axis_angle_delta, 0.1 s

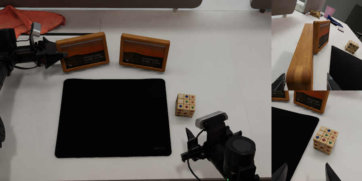R 296 -221 135, 83 30 -48, 34 -94 0, 51. L 609 192 84, 21 -97 -9, -89 -22 40, 55. Camera 3 -23 857, 50 -4 -87, -2 -100 3

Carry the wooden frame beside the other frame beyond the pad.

right rotation: 0.19 -0.97 -0.15 0.1; gripper: 5.0
left position: 0.2 0.2 0.1; rotation: 0.10 -0.99 0.11 1.0; gripper: 5.6
